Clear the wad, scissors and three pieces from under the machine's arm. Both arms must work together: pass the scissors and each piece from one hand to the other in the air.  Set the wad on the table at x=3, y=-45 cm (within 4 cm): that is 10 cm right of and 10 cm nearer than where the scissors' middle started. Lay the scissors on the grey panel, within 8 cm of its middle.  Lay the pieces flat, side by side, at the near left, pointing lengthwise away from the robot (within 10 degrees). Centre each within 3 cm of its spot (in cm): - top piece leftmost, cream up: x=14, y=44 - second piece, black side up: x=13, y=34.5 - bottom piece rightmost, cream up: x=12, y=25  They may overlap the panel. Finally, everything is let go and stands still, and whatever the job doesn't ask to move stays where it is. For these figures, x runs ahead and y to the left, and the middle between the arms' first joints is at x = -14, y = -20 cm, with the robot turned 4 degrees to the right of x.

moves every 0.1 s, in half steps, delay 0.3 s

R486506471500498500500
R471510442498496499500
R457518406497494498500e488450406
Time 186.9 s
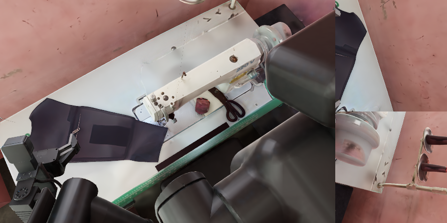C574 R622669375436559550561499579107e652649264 L420668282483557581598502519107e502665212

R447522388497492498500e490424385
R439534378494492498500
R433536381494494498500
R424546387491494499500e530376436
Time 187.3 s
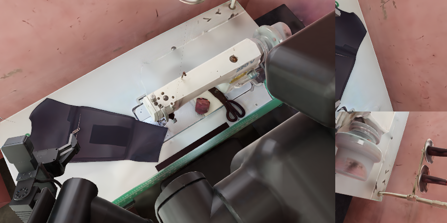C574 R615670363435559548558498581107e650643253 L420668282483557581598502519107e502665212

R416554396491494499500e519406460
R404560412493494500493
R394562425494496501493
R388562437496500502491e520510520
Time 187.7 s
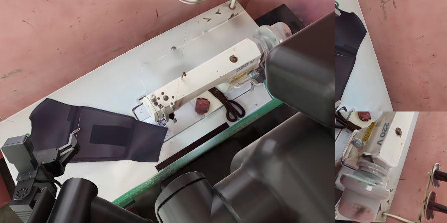C574 R601678343435561545556498583107e653624237 L420668282483557581598502519107e502665212

R387564446496500502494e526528537
R385566445494498501493
R383562451496498502495
R382562453498500503493e485572538
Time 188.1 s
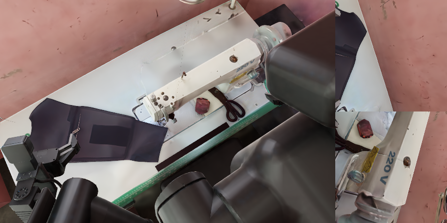C574 R582691330436563544556498583098e654621236 L420668282483557581598502519107e502665212

R386562455498500503495e480574544
R399554457499498502494
R414544467
R449524483e485534523
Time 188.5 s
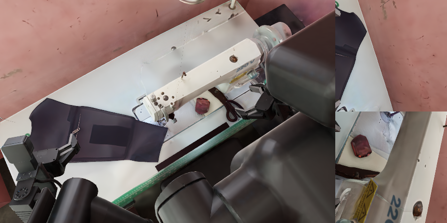C574 R561704320437564544557499582091e652632242 L420668282483557581598502519107e502665212

R479506496e504518522
R496498502
hold
hold
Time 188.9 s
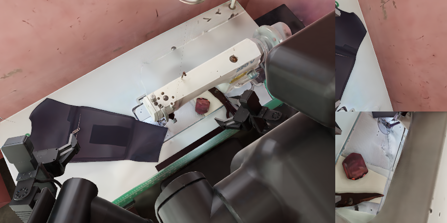C574 R548712315437564543557500582086e647641246 L420668282483557581598502519107e502665212

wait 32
R484518513504506508500
R466536526512510515500
R451560537519516522494e466556547
R440568547521520526494e451572566
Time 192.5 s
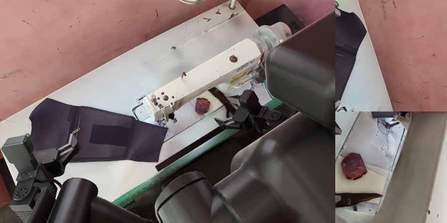C574 R547712315436563544557500582086e647643248 L420668282483557581598502519107e502665212

R447566537517510518495
R456552531509506511500
R473540523504504505500
R481534514e492528555
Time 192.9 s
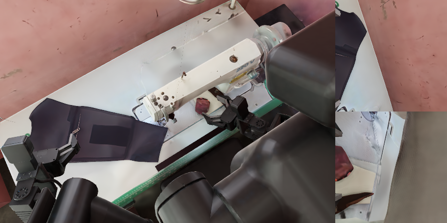C574 R538722323433546558566500575081e640652256 L420668282483557581598502519107e502665212

R491518506500500500460e508518546
R493504503502494501460
R496500499499498502463
R500502500500500500474
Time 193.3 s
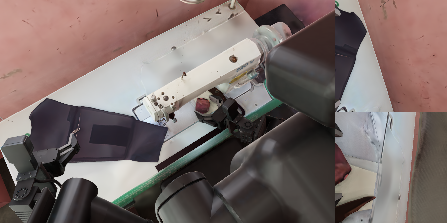C574 R533730327434543562568500573075e634658263 L420668282483557581598502519107e502665212

R501502498500500500474
R499502497500500500474
R498500499
hold
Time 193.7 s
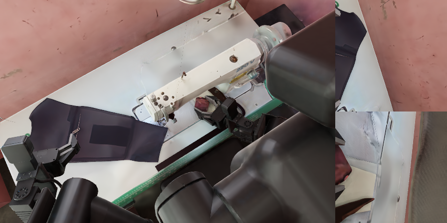C574 R532730327433542561567500574060e635659266 L420668282483557581598502519107e502665212

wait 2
R505476496
R512450493
R550452490e569470505
R585468487500504500490e587460510
R617484487
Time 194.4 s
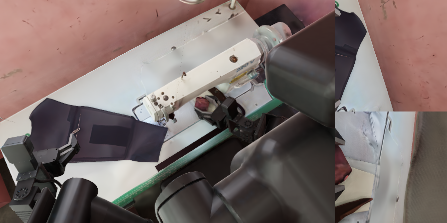C574 R533726326433542561567500574060e639657265 L420668282483557581598502519107e502665212

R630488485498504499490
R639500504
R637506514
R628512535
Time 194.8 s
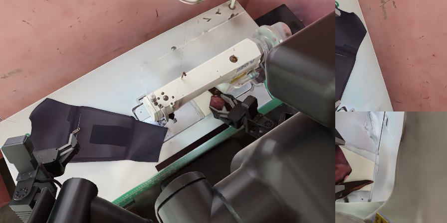C574 R549721325434541562569501573060e652650266 L420668282483557581598502519107e502665212

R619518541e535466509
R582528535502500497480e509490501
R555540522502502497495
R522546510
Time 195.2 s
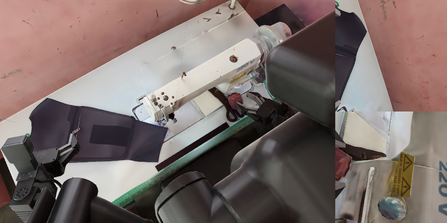C574 R574721329434542562569501572046e664641268 L420668282483557581598502519107e502665212

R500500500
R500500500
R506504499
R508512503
